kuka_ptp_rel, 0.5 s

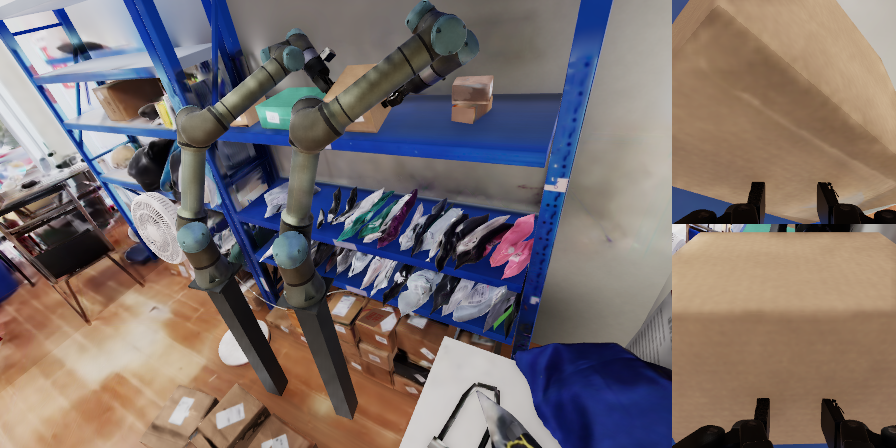R joints 24 -69 42 -13 -54 9, 429 -458 90, 29 81 -51, 95 -18 26, 38. L joints 51 -65 45 -73 -141 -133, 459 -265 94, -47 -63 -62, -85 15 50, 37. Camera -687 -790 470, 70 40 -59, 36 -91 -19

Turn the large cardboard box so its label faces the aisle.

R: PTP_REL {A1 0.55, A2 0.25, A3 0.72, A4 -1.23, A5 0.41, A6 0.44}
R: GRIP(37.3)
L: PTP_REL {A1 0.28, A2 0.62, A3 0.10, A4 -0.41, A5 -0.02, A6 0.42}
L: GRIP(37.3)
